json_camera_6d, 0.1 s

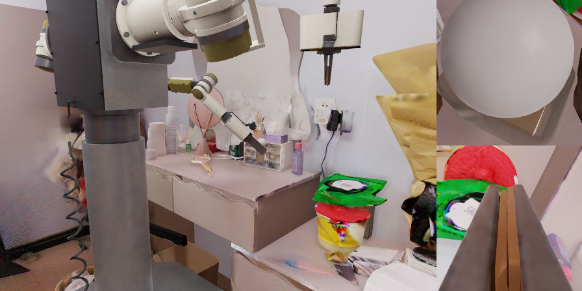R 298 -178 794, 5 96 27, -92 -6 40, 0. L 154 11 1066, 74 65 17, 6 19 -98, 54. Camera 322, 0 -98 -19
{"right": {"position": [0.298, -0.178, 0.794], "rotation": [-0.398, 0.265, -0.878, -0.916, -0.064, 0.395], "gripper": 0.000}, "left": {"position": [0.154, 0.011, 1.066], "rotation": [0.670, -0.736, -0.099, 0.059, 0.186, -0.981], "gripper": 0.054}}

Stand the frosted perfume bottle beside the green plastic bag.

{"right": {"position": [0.298, -0.178, 0.794], "rotation": [-0.398, 0.264, -0.878, -0.916, -0.065, 0.396], "gripper": 0.000}, "left": {"position": [0.195, 0.033, 1.039], "rotation": [0.672, -0.725, -0.152, -0.021, 0.185, -0.982], "gripper": 0.012}}
